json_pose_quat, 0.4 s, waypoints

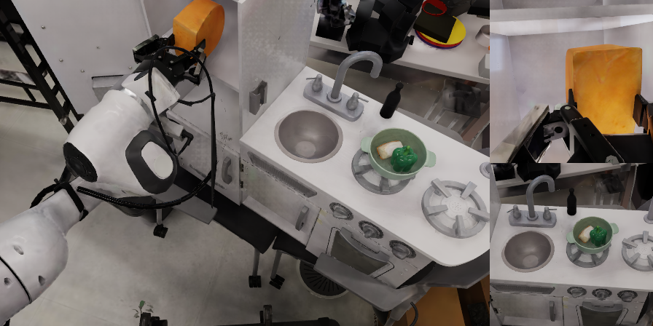R 823 28 499, 90 -42 -11, 43 90 6, 53. Camera 199 -70 1064, 51 -1 -86, -2 -100 0
{"arm": {"position": [0.823, 0.028, 0.499], "rotation": [0.657, 0.184, 0.720, -0.125], "gripper": 0.053}}

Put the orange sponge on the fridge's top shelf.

{"arm": {"position": [0.860, 0.004, 0.487], "rotation": [0.648, 0.183, 0.728, -0.129], "gripper": 0.014}}
